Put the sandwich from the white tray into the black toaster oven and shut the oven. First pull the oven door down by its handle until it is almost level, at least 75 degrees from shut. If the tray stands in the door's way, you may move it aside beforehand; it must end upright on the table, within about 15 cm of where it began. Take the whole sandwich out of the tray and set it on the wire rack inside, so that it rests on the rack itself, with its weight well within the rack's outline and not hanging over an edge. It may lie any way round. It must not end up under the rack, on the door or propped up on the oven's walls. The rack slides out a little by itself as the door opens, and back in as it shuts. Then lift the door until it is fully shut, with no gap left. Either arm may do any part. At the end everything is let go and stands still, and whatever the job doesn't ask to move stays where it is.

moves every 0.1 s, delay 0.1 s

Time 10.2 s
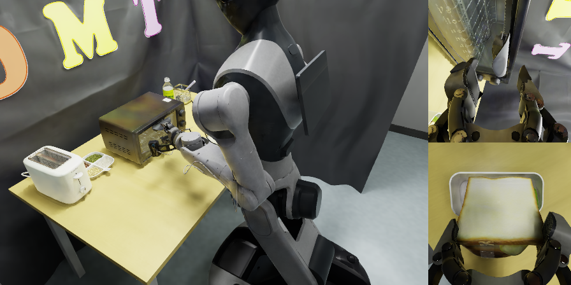C535 R496699532444580476446487583108e607637569 L440676528444518581484402510050e529659415

R507500510500500500504
R512501519
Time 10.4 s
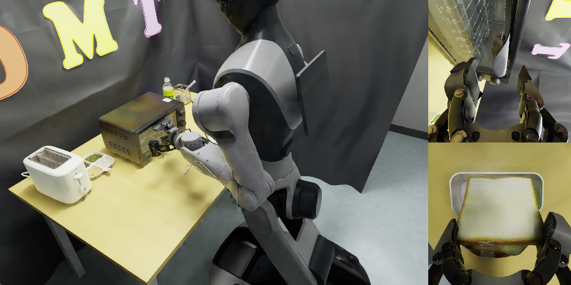C535 R496699533444579476446487583108e608636569 L440676528444518581484402510050e529659415

R515501525
R511502518
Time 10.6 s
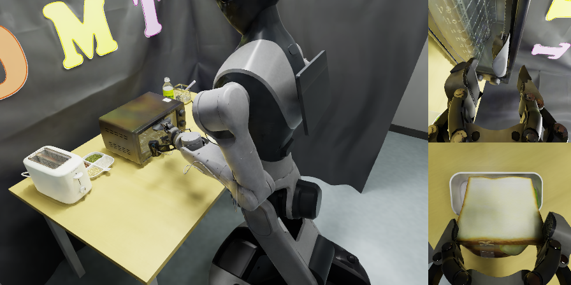C535 R498698536444579475446487583108e609631572 L440676528444518581484402510050e529659415

R511502516
R510501516
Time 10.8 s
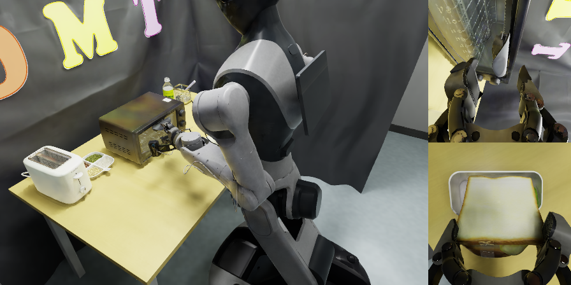C535 R500699539444579476446487583108e610626574 L440676528444518581484402510050e529659415

R511501518e503478509
R507501511
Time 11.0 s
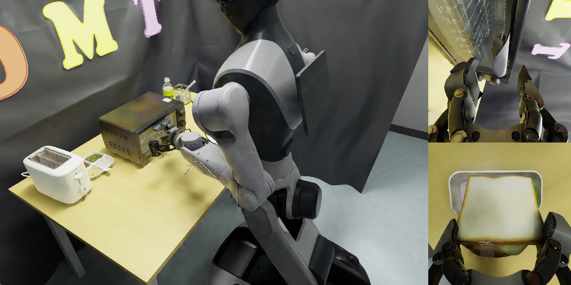C535 R502699541444579475446487583108e610623576 L440676528444518581484402510050e529659415

R506501508
R506501508
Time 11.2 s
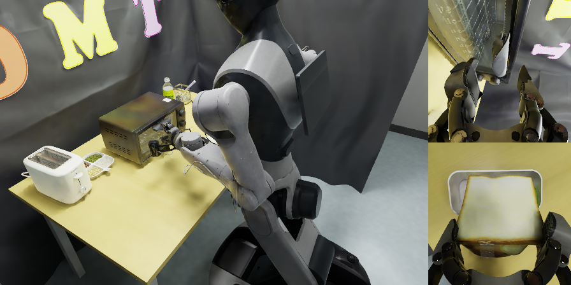C535 R503699544444579476446487583108e611620577 L440676528444518581484402510050e529659415

R506501509
R506501508
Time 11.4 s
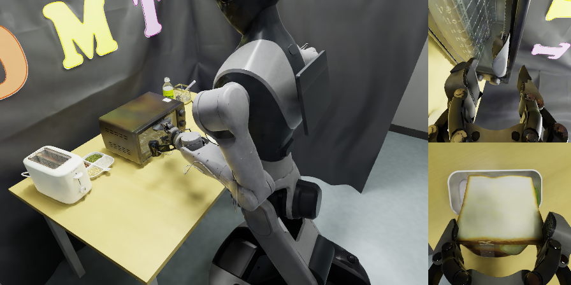C535 R504699545444579476446487583108e611617578 L440676528444518581484402510050e529659415

R505501508
R505501508
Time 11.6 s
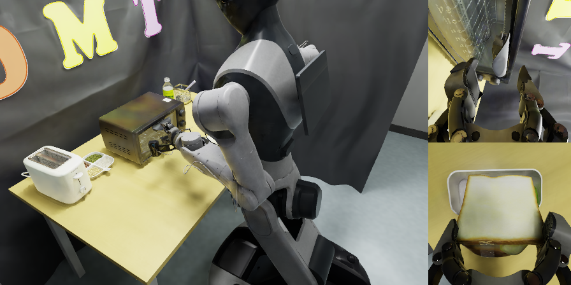C535 R505699547444579476446487583108e610614579 L440676528444518581484402510050e529659415

R505501507
R504501505
